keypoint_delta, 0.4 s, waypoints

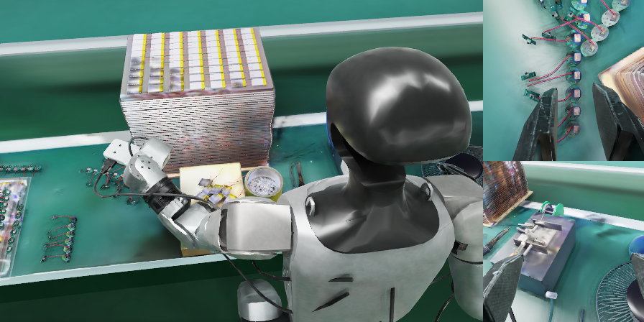R 420 542 435, -46 29 84, 88 4 47, 82. L -236 684 476, -41 88 24, 40 -6 91, 24. Camera 723, 0 79 62, 100 0 0

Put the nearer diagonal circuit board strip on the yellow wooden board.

R500500500 L501528502503501504498501496
